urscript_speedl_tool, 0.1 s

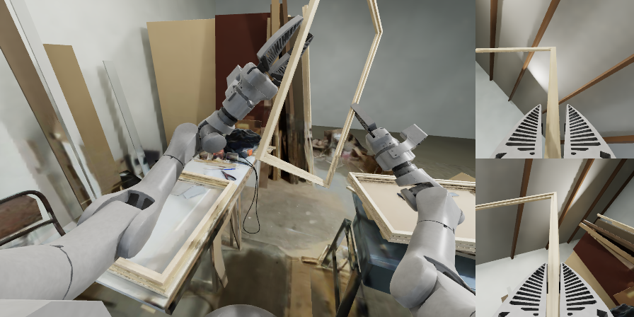R 424 149 694, -32 -55 78, 57 54 61, 22. L 140 -58 505, 65 -76 -8, -68 -52 -52, 44. Base. Camera 575, 0 45 89, 100 -1 0

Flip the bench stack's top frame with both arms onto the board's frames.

speedl(in_tool([0.003, -0.002, 0.000, 0.00, 0.00, 0.00]), a=5) # right
rq_move(255) # right
speedl(in_tool([0.039, 0.021, -0.021, -0.09, 0.06, -0.03]), a=5) # left
rq_move(158) # left
set_base([0.000, 0.000, 0.00])
